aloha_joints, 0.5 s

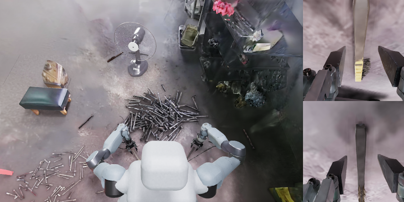R joints -16 42 -58 59 158 -41 51, 343 -338 45, -28 22 -93, -61 -79 0, 44. L joints 37 -57 19 -61 -152 42 -78, 308 201 43, -41 -28 -87, 57 -82 0, 43. Camera -87 37 1600, 52 1 -85, 0 -100 -1
[0.650, -0.989, 0.340, -1.073, -2.660, 0.737, -1.367, 0.43, -0.284, 0.742, -1.014, 1.026, 2.761, -0.721, 0.886, 0.44]

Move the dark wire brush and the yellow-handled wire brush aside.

[0.596, -0.982, 0.466, -1.012, -2.684, 0.735, -1.271, 0.34, -0.235, 0.781, -1.145, 0.966, 2.788, -0.725, 0.806, 0.33]
